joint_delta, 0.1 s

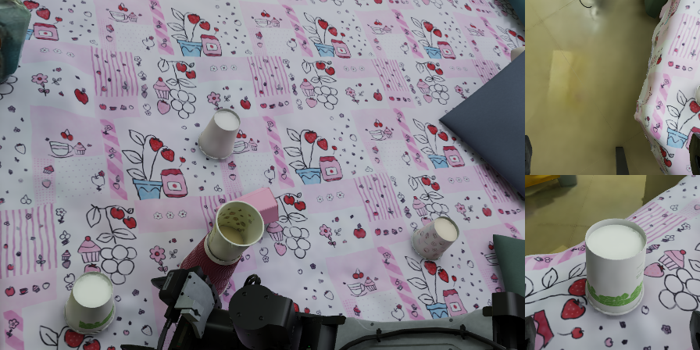R joints 44 68 14 26 3 1, 240 -9 108, 67 58 -47, 66 -75 0, 97. L joints 14 76 98 -84 6 10, 269 277 322, 46 1 -89, 3 -100 0, 98. Camera 76 199 846, 32 -53 -79, -50 -80 33

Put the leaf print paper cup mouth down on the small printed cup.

R498506496508507508501
